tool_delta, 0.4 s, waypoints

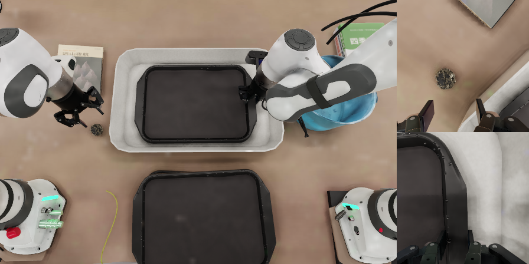R 188 835 364, -11 99 1, 99 11 0, 34. L -344 763 273, 14 98 -13, 74 -1 67, 62. Camera 860, 0 96 28, 100 0 0

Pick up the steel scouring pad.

R499502502499499500466 L498483507499495487501
